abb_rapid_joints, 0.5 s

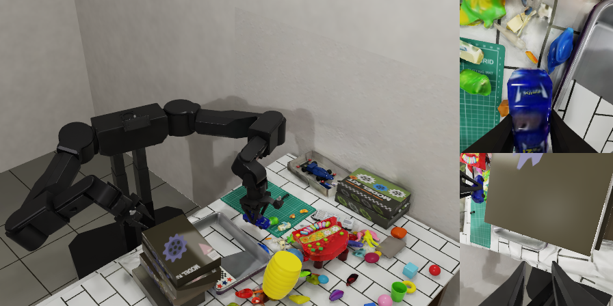R joints -69 39 50 -122 -107 -62 65, 515 -81 156, 22 64 -74, 28 -77 -58, 29. L joints 92 -48 -89 102 114 80 -60, 586 278 82, 17 -3 -98, 45 -89 11, 34. Torso joints 160. Base. Camera 1677 -375 1225, -74 37 -56, 45 89 0
T_ROB_R: MoveAbsJ [-68.5,39.0,50.0,-122.4,-107.3,-62.1,64.8], vmax, fine, tool0;
T_ROB_R: g_MoveTo 28.7;
T_ROB_L: MoveAbsJ [92.1,-48.2,-89.1,101.7,114.2,79.5,-60.3], vmax, fine, tool0;
T_ROB_L: g_MoveTo 34.3;
Set_torso [160.0];
Set_base [0.0,0.0,0.0];

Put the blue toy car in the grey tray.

T_ROB_R: g_MoveTo 29.9;
T_ROB_L: MoveAbsJ [92.4,-43.0,-89.4,107.6,114.5,77.5,-60.5], vmax, fine, tool0;
T_ROB_L: g_MoveTo 28.0;
Set_base [-0.1,0.0,0.0];
